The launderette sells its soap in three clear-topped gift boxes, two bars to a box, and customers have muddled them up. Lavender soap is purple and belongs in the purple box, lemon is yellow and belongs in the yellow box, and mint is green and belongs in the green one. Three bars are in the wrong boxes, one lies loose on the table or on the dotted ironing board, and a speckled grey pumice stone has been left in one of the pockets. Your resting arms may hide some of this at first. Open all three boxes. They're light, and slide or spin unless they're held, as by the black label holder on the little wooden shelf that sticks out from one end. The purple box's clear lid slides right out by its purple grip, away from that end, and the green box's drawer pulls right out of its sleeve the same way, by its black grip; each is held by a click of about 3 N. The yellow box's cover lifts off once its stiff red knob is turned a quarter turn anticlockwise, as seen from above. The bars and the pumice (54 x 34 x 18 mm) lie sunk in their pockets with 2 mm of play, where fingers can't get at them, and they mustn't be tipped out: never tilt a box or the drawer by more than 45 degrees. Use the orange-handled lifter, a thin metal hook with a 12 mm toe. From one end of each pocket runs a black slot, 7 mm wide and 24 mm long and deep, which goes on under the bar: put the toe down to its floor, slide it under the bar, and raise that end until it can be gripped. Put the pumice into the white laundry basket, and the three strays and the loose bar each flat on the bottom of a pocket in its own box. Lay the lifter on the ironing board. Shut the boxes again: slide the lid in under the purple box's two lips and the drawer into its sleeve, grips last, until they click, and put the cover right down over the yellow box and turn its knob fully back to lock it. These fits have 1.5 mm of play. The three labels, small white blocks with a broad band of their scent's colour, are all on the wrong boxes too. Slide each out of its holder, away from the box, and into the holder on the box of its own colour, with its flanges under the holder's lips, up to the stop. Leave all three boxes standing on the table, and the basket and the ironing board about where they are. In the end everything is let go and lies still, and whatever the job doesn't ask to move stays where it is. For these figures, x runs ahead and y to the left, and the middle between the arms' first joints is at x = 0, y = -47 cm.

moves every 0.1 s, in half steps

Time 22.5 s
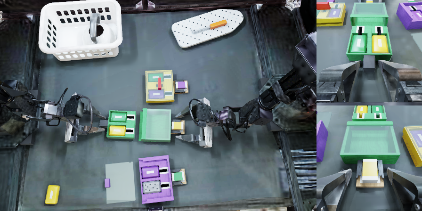C570 R514705307415553503496500400061 L456703309582557497503501600032

R506456504 L502472506498500500529
R512414505 L503444514496500498529
R518408533500496504500 L533442540486492497517
R520430560499492508500 L560458560480486501500
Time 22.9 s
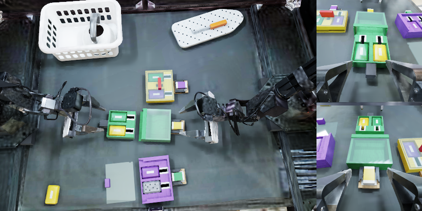C570 R517693309415552500499500400061 L458696312583556495501508600061

R519464600502494506500 L589468576482486501500
R520484616502496504500 L599470577488492503500
R522496622 L603474577498498506500
R522500618 L601478577504502506500
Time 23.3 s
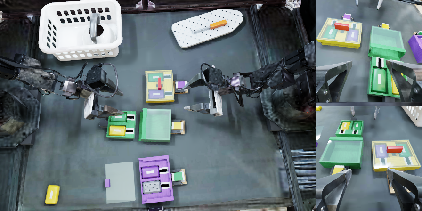C570 R520690329413550499500499400061 L474691324581558494495517598061

R517512601504492496500 L601478579512504507500
R512524589503490492500 L602476583518504507500
R500546556502492494500 L602480583526502508500
R490560533 L602484583530500506500
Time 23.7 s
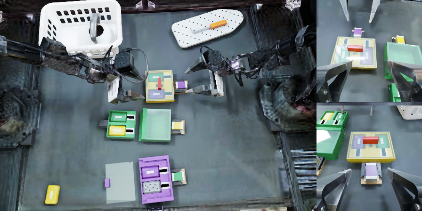C570 R522696342416554497504500400061 L490689335578563498496508600061

R487542511 L582506564522500504500
R489516509 L559524542512500499500
R491502511 L534518526
R493498512 L521502519500496496500
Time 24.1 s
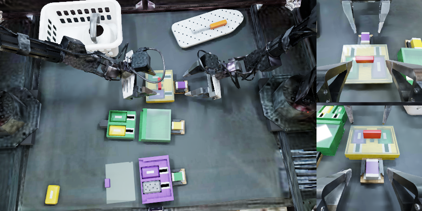C570 R522700342416554495505500400061 L498693340576565501497501600061

R493498512 L515490517500496496500
R493496512 L513488515
R495500508 L513488515
R498500506 L513488515
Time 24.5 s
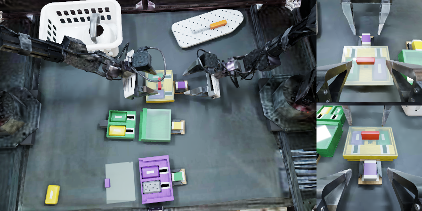C570 R521700343415553496505501400061 L499693341577564502496501600061

L507490513
L503494508
L504496504
L502496500
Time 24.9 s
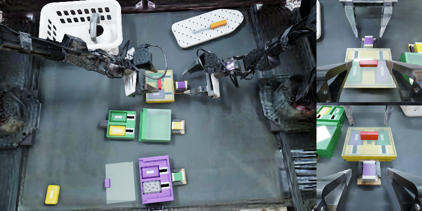C570 R521700344415553497504501400061 L500692342577564503496501600061

hold
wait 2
R496512500 L504508500
R490524499 L506518500
R486528499 L508524499
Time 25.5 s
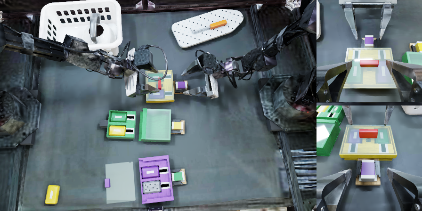C570 R520702344415553497504501400061 L500694343577564503496500600061

R486528497 L510524497
R493516491 L510520497
R497508492 L510520495
R499502492 L509512493
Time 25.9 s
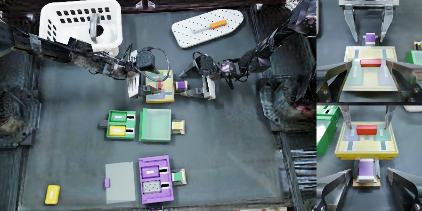C570 R519705345415553497503501400061 L502697344577564503495500600061

R501502492 L507506492
R499500492 L505502490
R499500492 L503500490
R500500494 L503502490
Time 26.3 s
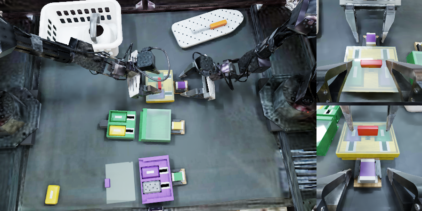C570 R518705344415553497504501400061 L502697344577564504495501600061

L503500492
L502502494
L502502494
L500502494
hold
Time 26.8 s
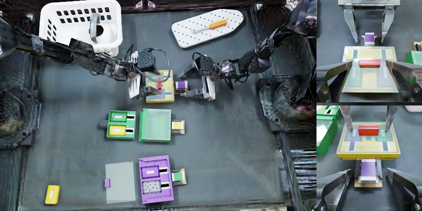C570 R518705344415553497504501400061 L502698343577563503495501600061

hold
hold
hold
R500500500500500498460 L498498502500498500460
R500500500500500498460 L500500502500498500460
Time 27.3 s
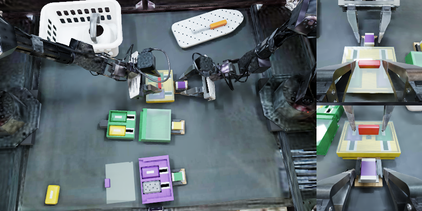C570 R519705344416554497504501400047 L502698343577563503495501600043

R500498500500500500460 L500500500500500500460
R498498500500500502460 L498500500500500500462
R500500500500500500460 L500500500500500500462
R500498500500500500460 L498500502500500502462
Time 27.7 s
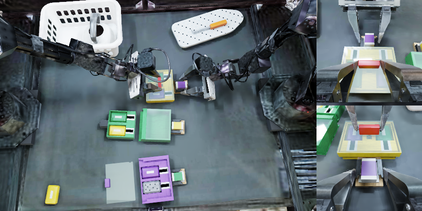C570 R519705344416554497504501400046 L502698343577563503495501600039

hold
hold
hold
hold
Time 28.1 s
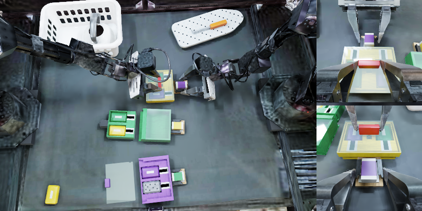C570 R519705344416554497504501400046 L502698343577564503495501600039

hold
L500498502500488500490
L500500500500478500490
L498500500498470500490
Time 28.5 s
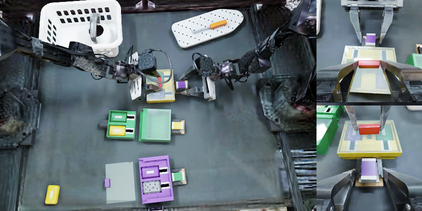C570 R519705344416554497504501400046 L503697343577564509489499599039

L496502500496470500490
L496500502494470500490
L496502502494470500490
L496502502494468500490
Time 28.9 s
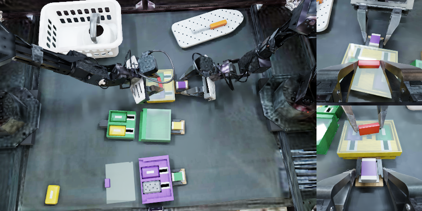C570 R519705344416554497504501400046 L503697343574564521474499596039

R496498502 L496502504494466498490
L496502504494460498490
L496502506494454498490
L497504508494448498490
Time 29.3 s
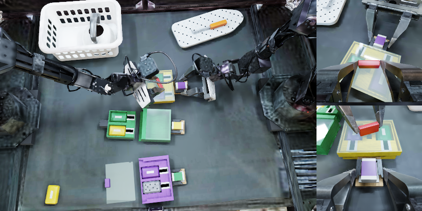C570 R519705343416554496505501400046 L502697342569563535454500589039

L497504508496446500490
L497504508496446500490
L498504506498448500490
L496504506498448500490
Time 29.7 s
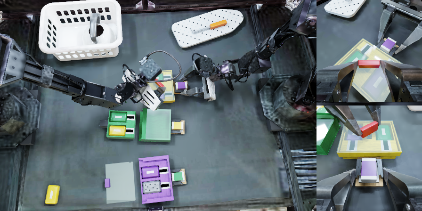C570 R519705343416554496505501400046 L502697343555564553430501571039

L496504506500450500490
L496504504500452500490
L496502504500452500490
L498502504500452502490
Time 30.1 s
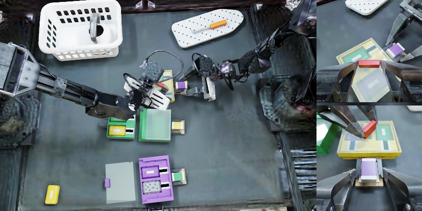C570 R519705343416554496505501400046 L502698343538564567412502548039

L498502502500452502490
L496502502500452502490
L496502502500452500490
L498502502500452500490
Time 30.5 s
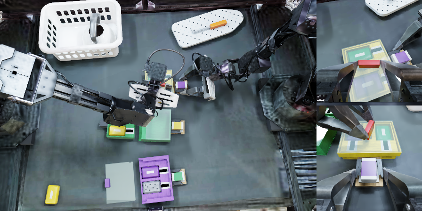C570 R518705343416554497504501400046 L501698344517565574402501521039

L496502502500450500490
L496500502500452500490
L496502500500452500490
L496500500500468500490
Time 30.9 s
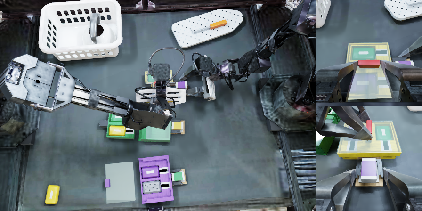C570 R519705343416554496505501400046 L501698344496565576400501494039

L498500500498484500490
L498500500498494500490
hold
hold
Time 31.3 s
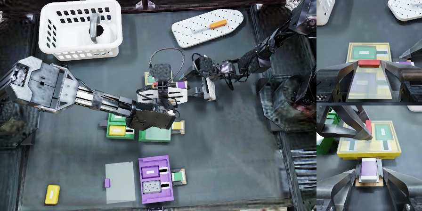C570 R519705343416554496505501400046 L501698343494565576400501491039

L500500504
L498500504
L498500504
L498500504
L500500504
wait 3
L500490502502502500490
L502478502500506500490
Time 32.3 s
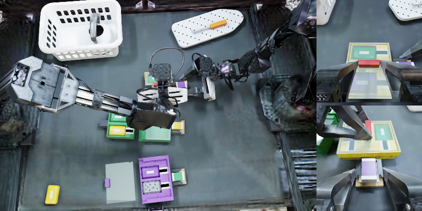C570 R519705343416554496505501400046 L501698343493565575401501490039

L502466502500508500490
L502454502500510498490
L492438499502508498490
R502502496 L482426497502506496490
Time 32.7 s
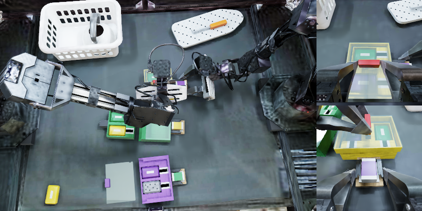C570 R518705344415553497503500400046 L500693344494566575400500492039

R502502496 L454440495
R502502494 L434462493
R502502494 L445476490502506498490
R500500494 L441482490502506500490
